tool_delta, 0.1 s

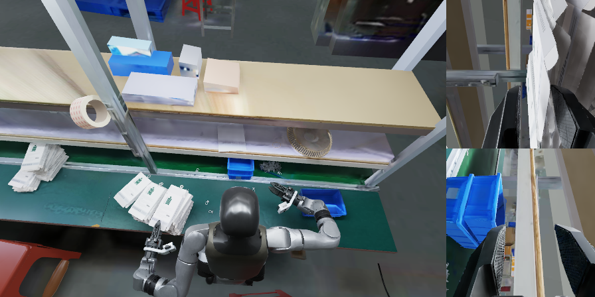R 230 930 418, -83 2 55, -1 -100 1, 41. L -247 971 261, 13 0 99, 0 100 0, 24. Camera 1125, 1 83 55, 100 -2 0

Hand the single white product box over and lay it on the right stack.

R500500500500500500501 L500502463491497500501
